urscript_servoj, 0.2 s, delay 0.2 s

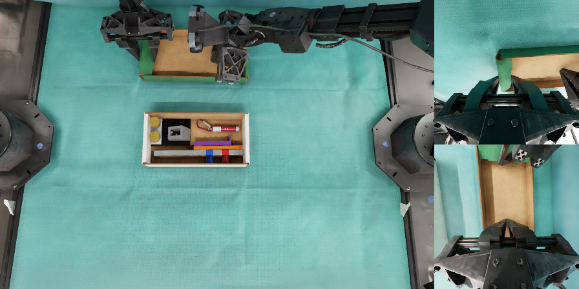R joints -25 27 11 5 25 -29, 219 5 17, 17 43 -89, 99 -5 16, 0. L joints 45 21 17 -16 60 -37, 222 166 23, -26 -8 -96, 1 -100 8, 27. Camera -130 9 684, 20 -2 -98, 1 -100 2
servoj([-0.4350, 0.4664, 0.1954, 0.0879, 0.4302, -0.5090]) # right
rq_move(255) # right
servoj([0.7786, 0.3583, 0.2975, -0.2842, 1.0525, -0.6519]) # left
rq_move(164) # left

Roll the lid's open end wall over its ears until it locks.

servoj([-0.4254, 0.4782, 0.2179, 0.0836, 0.4422, -0.5026]) # right
servoj([0.7625, 0.3702, 0.2734, -0.2380, 1.0900, -0.7094]) # left
rq_move(255) # left
